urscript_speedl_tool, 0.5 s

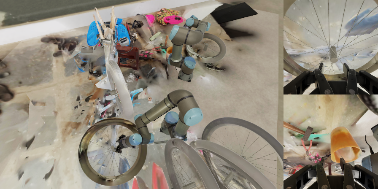R 336 1411 1485, -57 77 -29, 40 -5 -91, 46. L -197 1470 419, -53 84 10, -19 -1 -98, 58. Camera 1590, 0 86 52, 100 0 0

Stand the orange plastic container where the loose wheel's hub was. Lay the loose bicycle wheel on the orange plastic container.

speedl(in_tool([-0.007, 0.001, 0.012, 0.00, 0.00, 0.00]), a=5) # right
rq_move(122) # right
speedl(in_tool([-0.007, 0.004, 0.022, 0.00, 0.01, 0.00]), a=5) # left
rq_move(86) # left
